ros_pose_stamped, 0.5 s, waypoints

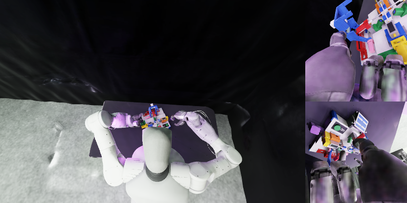R 431 -140 201, -10 24 -96, -91 -41 0, 27, tips -39 -77 199, -35 -109 197, -18 -75 99, 1 -78 91, 19 -87 80. L 474 139 145, 43 -86 -26, -16 21 -96, 83, tips -56 50 199, -57 148 200, -17 75 101, 3 76 93, 21 82 84. Camera -86 36 1324, 53 2 -85, 8 -100 2
right_pose: {position: {x: 0.4310, y: -0.1395, z: 0.2009}, orientation: {x: -0.831, y: 0.540, z: 0.111, w: 0.074}}
right_gripper: {position: 0.0269}
right_thumb: {thumb_x: -0.0393, thumb_y: -0.0766, thumb_z: 0.1989}
right_index: {index_x: -0.0352, index_y: -0.1094, index_z: 0.1968}
right_middle: {middle_x: -0.0176, middle_y: -0.0747, middle_z: 0.0989}
right_ring: {ring_x: 0.0011, ring_y: -0.0783, ring_z: 0.0905}
right_little: {little_x: 0.0193, little_y: -0.0868, little_z: 0.0801}
left_pose: {position: {x: 0.4736, y: 0.1386, z: 0.1449}, orientation: {x: -0.202, y: 0.768, z: -0.595, w: 0.125}}
left_gripper: {position: 0.0835}
left_thumb: {thumb_x: -0.0561, thumb_y: 0.0503, thumb_z: 0.1994}
left_index: {index_x: -0.0565, index_y: 0.1479, index_z: 0.1997}
left_middle: {middle_x: -0.0166, middle_y: 0.0748, middle_z: 0.1008}
left_ring: {ring_x: 0.0028, ring_y: 0.0755, ring_z: 0.0927}
left_little: {little_x: 0.0206, little_y: 0.0825, little_z: 0.0841}

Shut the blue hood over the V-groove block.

right_pose: {position: {x: 0.4309, y: -0.1395, z: 0.2009}, orientation: {x: -0.831, y: 0.540, z: 0.111, w: 0.075}}
right_gripper: {position: 0.0297}
right_thumb: {thumb_x: -0.0391, thumb_y: -0.0769, thumb_z: 0.1987}
right_index: {index_x: -0.0351, index_y: -0.1090, index_z: 0.1966}
left_pose: {position: {x: 0.4898, y: 0.1227, z: 0.1988}, orientation: {x: 0.086, y: 0.825, z: -0.546, w: 0.122}}
left_gripper: {position: 0.0862}
left_thumb: {thumb_x: -0.0558, thumb_y: 0.0511, thumb_z: 0.1996}
